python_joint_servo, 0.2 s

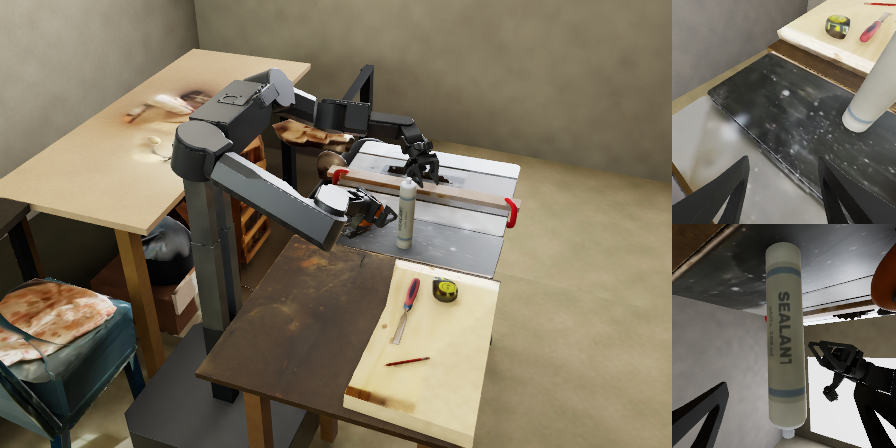R joints -72 7 113 -105 92 45 0, 387 162 167, 48 73 -48, -83 56 2, 95. L joints 25 -53 -16 56 38 -67 -12, 466 419 131, 56 -65 -51, -76 -65 0, 53. Camera 832 -1461 1262, -29 77 -56, 94 35 0
right.servo_j([-1.265, 0.125, 1.971, -1.825, 1.613, 0.788, -0.008])
right.gripper.move(0.095)
left.servo_j([0.445, -0.923, -0.275, 0.973, 0.655, -1.169, -0.211])
left.gripper.move(0.053)

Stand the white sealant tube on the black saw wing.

finish()
